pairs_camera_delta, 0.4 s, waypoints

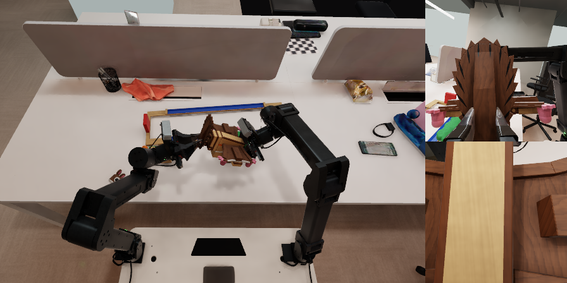R 75 34 810, -88 44 15, -22 -68 70, 31. L -46 -7 734, 93 -36 -6, 22 68 -70, 22. Camera 915, 2 -53 -85

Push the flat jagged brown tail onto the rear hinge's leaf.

R: position x=+0 y=+0 z=+0 grip=-31 | L: position x=+4 y=+2 z=+0 rotation rx=+0.2 ry=+0.0 rz=+0.0 grip=-22
